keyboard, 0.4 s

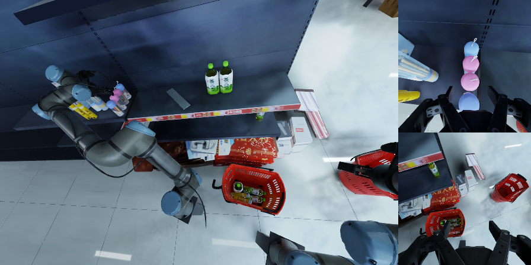R 459 574 134, 18 89 41, 92 0 -40, 87. L -748 522 704, -3 88 48, 100 0 5, 81. Camera 1596, -16 84 52, 98 19 0

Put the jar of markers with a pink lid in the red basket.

L> f36 w20
